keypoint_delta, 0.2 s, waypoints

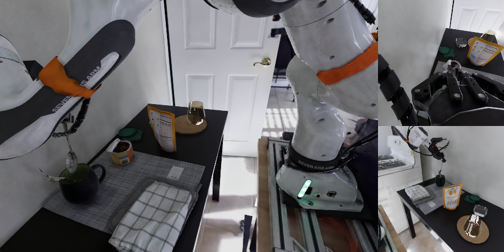R -351 261 468, 6 58 82, 100 -1 -6, 14. Camera 534, -2 54 84, 100 4 0

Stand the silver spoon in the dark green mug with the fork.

R501519501513500497486501499
